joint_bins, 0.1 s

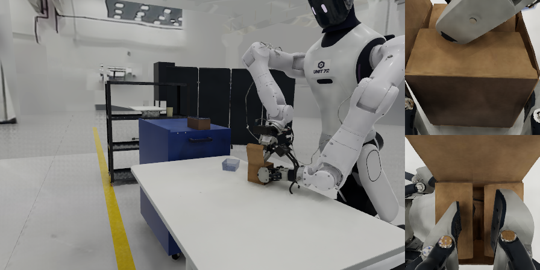R joints 24 -85 -58 -106 72 32 -34, 420 -36 96, 60 21 -77, 33 -94 0, 27. L joints 15 -79 59 -55 4 -4 63, 408 -23 48, 36 -93 -10, -93 -36 0, 92. Camera 1152 790 377, -48 -86 -16, -88 48 1

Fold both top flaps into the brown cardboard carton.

129 129 129 126 129 128 127 58 128 128 128 128 128 128 128 170
